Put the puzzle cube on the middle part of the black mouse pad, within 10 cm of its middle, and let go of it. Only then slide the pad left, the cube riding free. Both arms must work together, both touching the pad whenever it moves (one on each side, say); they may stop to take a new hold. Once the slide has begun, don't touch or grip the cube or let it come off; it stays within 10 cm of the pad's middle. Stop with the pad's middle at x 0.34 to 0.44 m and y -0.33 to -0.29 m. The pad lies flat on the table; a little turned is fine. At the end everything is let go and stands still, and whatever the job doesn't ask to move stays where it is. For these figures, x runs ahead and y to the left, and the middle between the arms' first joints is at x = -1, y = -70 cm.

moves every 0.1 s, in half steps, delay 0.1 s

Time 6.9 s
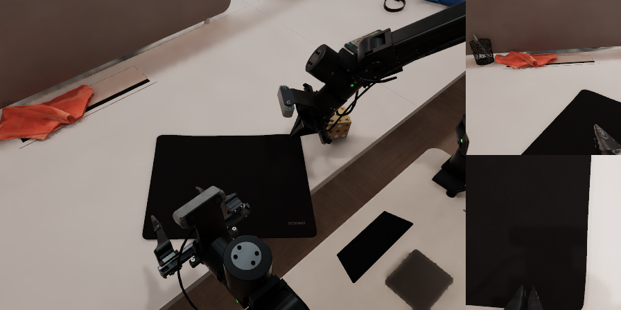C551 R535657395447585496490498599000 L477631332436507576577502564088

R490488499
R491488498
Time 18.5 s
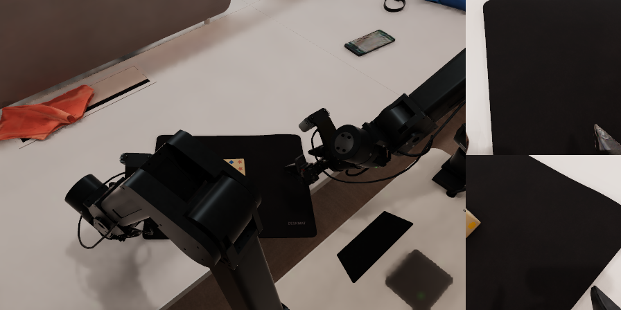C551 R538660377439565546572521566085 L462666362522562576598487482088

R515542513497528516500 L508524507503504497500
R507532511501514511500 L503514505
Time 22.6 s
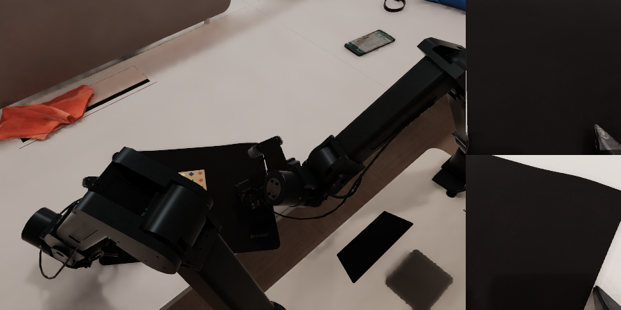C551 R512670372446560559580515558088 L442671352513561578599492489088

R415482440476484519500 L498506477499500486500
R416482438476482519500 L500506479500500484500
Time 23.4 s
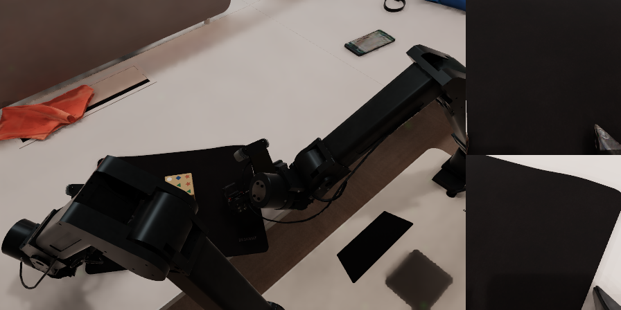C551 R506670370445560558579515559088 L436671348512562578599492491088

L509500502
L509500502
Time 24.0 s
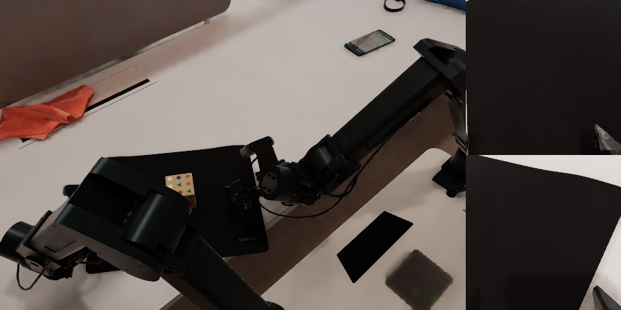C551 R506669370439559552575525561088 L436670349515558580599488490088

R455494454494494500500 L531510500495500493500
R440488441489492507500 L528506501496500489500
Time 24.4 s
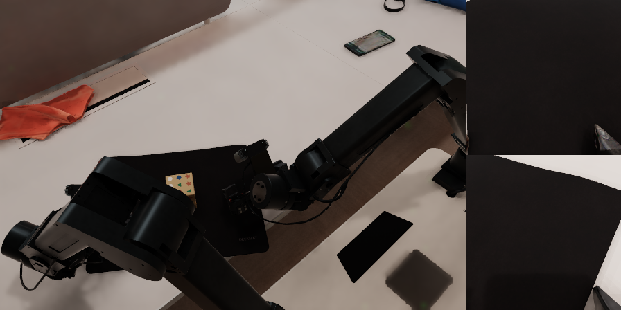C551 R505670370446560559579512560088 L436671349513559579599491491088

R411478426469482524500 L501508480497498485500
R411478426469480524500 L503506479500498484500
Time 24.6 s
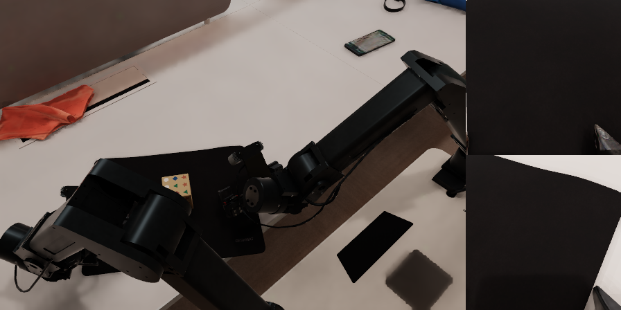C551 R502670369446559560579510560088 L434671347512560579599491492088

R413480426469480524500 L504506480500498484500
R413478426469480524500 L503506481499500483500
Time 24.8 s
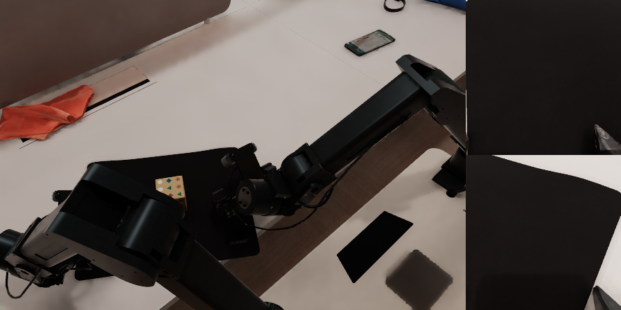C551 R499670368446559559579511561088 L431671345510560579599491493088

R413478426469480521500 L504506483499500483500
R416480426469480521500 L509506484499500483500
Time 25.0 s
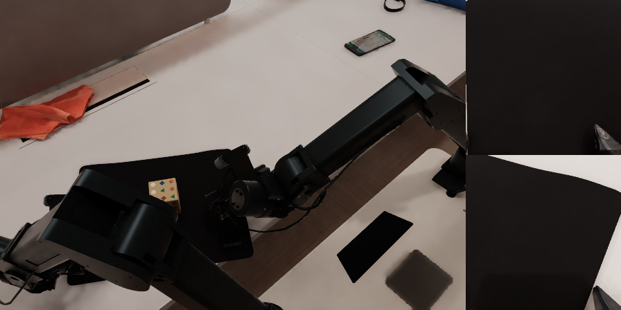C551 R495670367445559558578512562088 L427671343509560579600492495088

R418480427470480522500 L509504484500500484500
R416480426470478522500 L507506485502500483500
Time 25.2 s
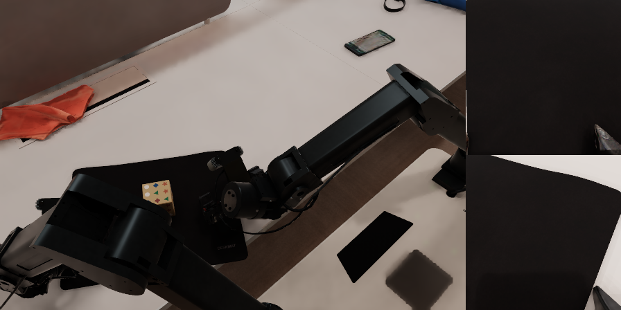C551 R492670365445560558577511562088 L424671341508561579600492496088

R418480424470478522500 L507506485502500483500
R418480424470478519500 L509504487502500483500
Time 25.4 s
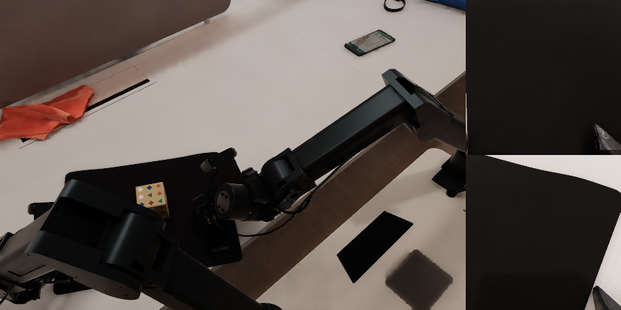C551 R489670364444560557577512563088 L421671339507560579600493497088

R419480423470478519500 L509504487500500482500
R420482424469478521500 L510504488501500480500
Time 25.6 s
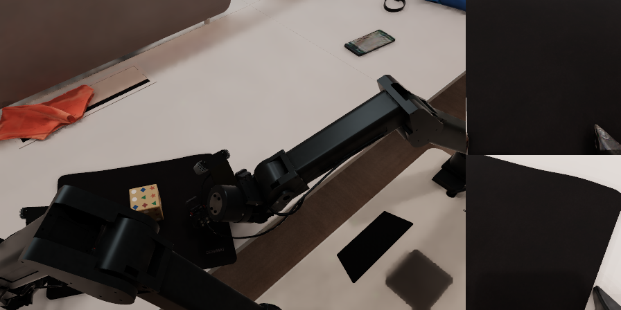C551 R485670363444560557576511564088 L418671336506561579600493498088

R420482424470478522500 L512506489501500480500
R417480421470476522500 L509506489503500481500
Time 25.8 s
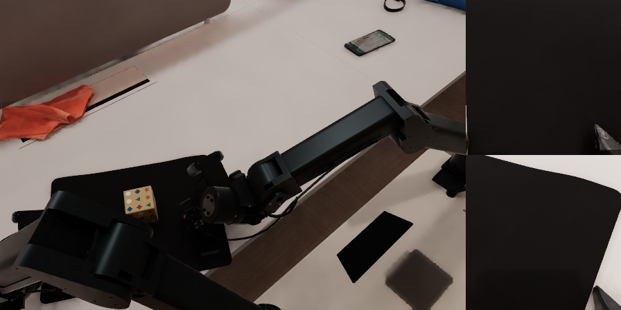C551 R482670362443560557576511564088 L416671334505561579600493499088

R421480420469476521500 L511506491501500480500
R426482421469476518500 L514506493501500480500
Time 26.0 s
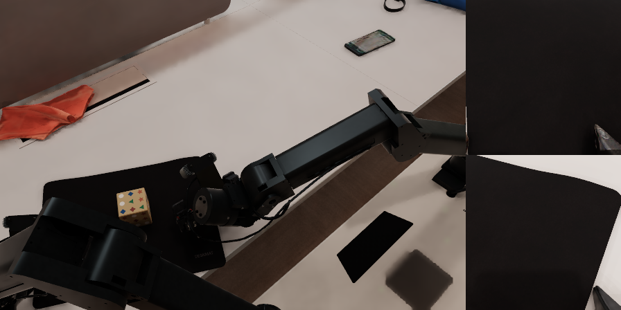C551 R479670361443559556575512565088 L412671332504560580600493500088

R432482423470476519500 L521506497501502480500
R439482424470478519500 L527506502501502480500
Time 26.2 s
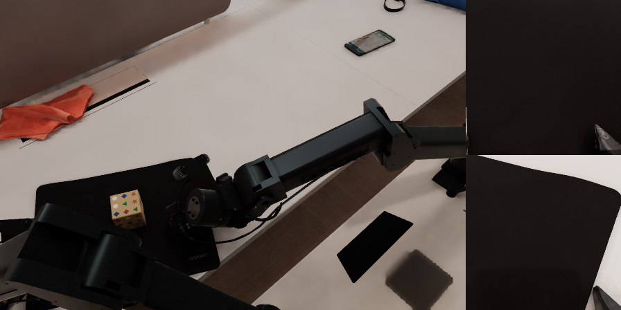C551 R476670360442560555575512565088 L410671330503561579600493501088

R456486438469478521500 L533506507501502480500
R474488451469478521500 L538504511503502479500
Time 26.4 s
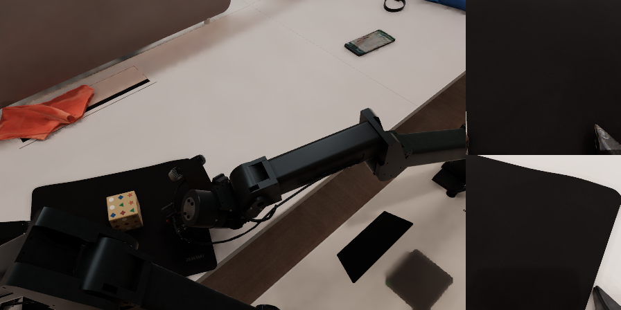C551 R474670359442560555574512566088 L409671329502561579600494502088

R495496475470478519500 L522502508504504480500
R515504497475482513500 L503500503504504480500
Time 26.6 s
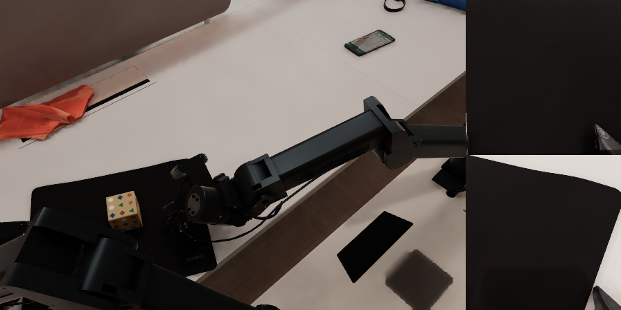C551 R474670359438559551572518567088 L409671329503561579600492502088

R513506498484486507500 L507502504502502483500
R508512497493492499500 L509508502497502492500
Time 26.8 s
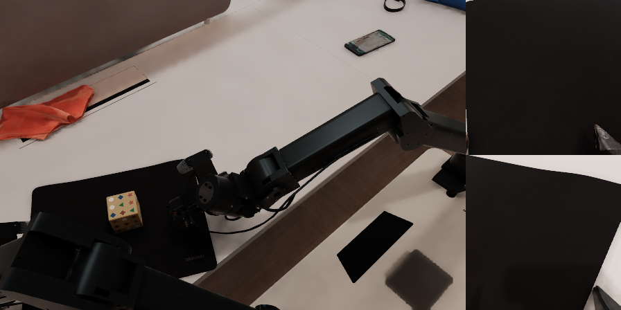C551 R475669359432559543568528568088 L409670330507558581599486501088

R507514498 L508508499495502496500
R507514498500496494500 L508508499495502496500
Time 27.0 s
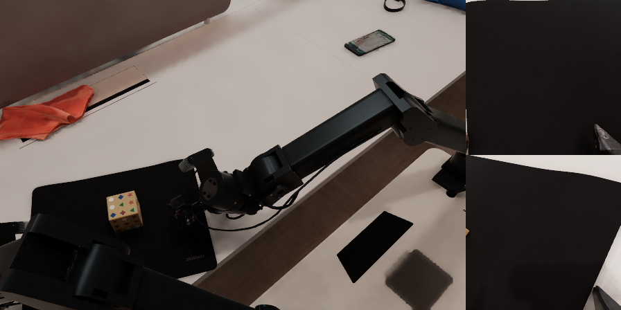C551 R475668359431559542566529569088 L409670330508557582599485501088

R507514498500496494500 L508510499495500496500
R507514498500498494500 L508510499495500496500
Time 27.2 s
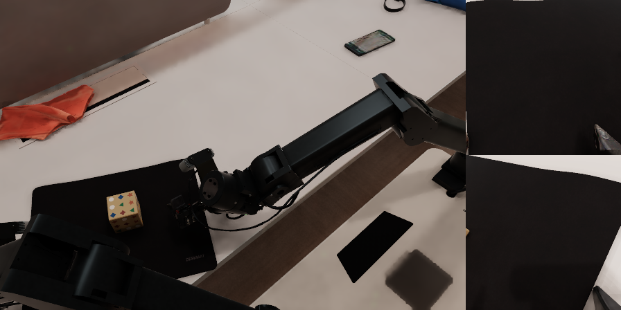C551 R475668359431559542566529569088 L409670330508557582599485500088

R507514498500498494500 L507508501495500496500
R507514498 L507508501494500495500
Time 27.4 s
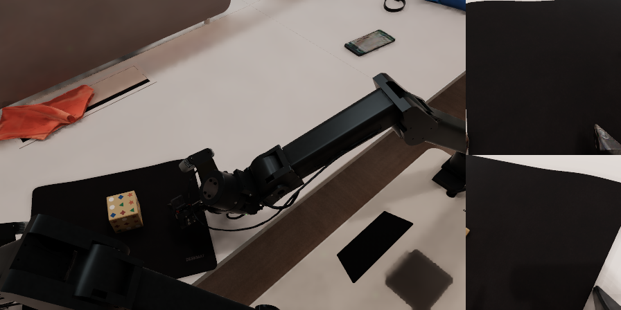C551 R475668359430559541566529569088 L409670330508557582599486500088

R504512498 L507508501494500495500
R504512498 L508508499494500495500
R504512498 L508508499495500496500
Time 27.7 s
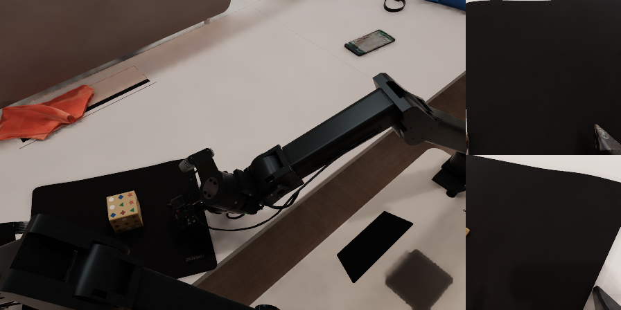C551 R475668359431559541566529569088 L409670330508557582599485500088

R504512498 L507508501495500496500
R504510498 L507508501495500496500
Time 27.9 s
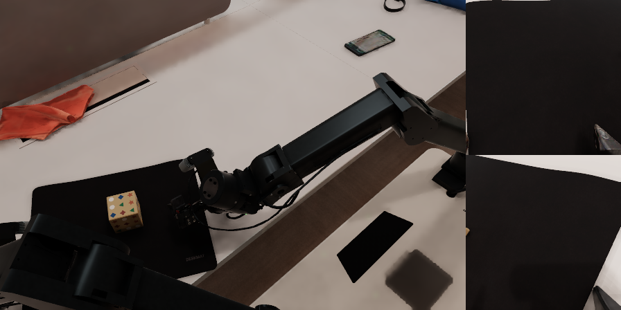C551 R475668359431559541566529569088 L409670330508557582599486500088

R504510498 L508508499495500496500
R504512498 L507508501495500496500
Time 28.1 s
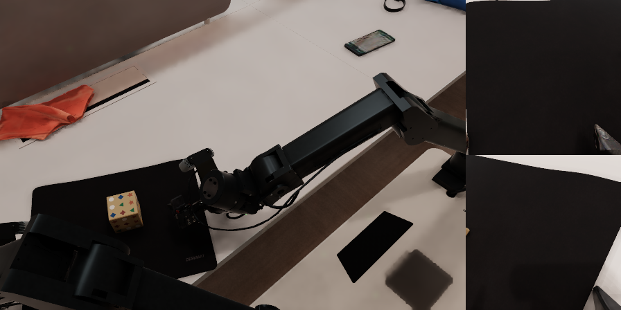C551 R475668359431559541566529569088 L409670330508557582599486500088

R504510498 L507508501494500495500
R504510498 L507508501494500495500
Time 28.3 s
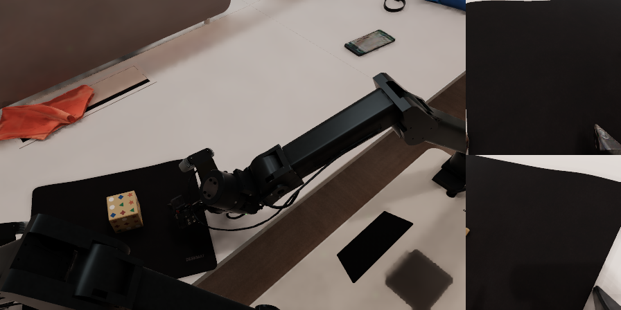C551 R475668359431559541566529569088 L409670330508557582599486500088

R504510498 L508508499495500496500
R504512498 L508508499495502496500
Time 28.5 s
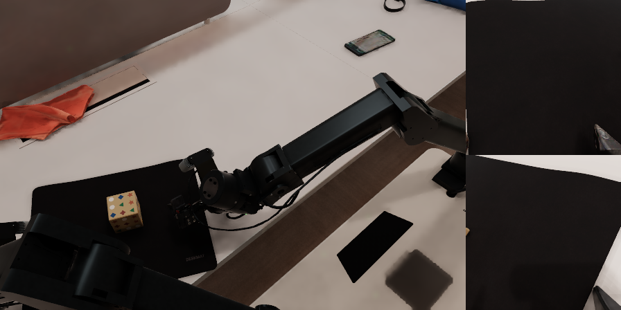C551 R475668359431559541566529569088 L409670330508557581599486500088

R504510498 L507508501495502496500
R515498497 L500496494495500496500
R527486499 L492482491
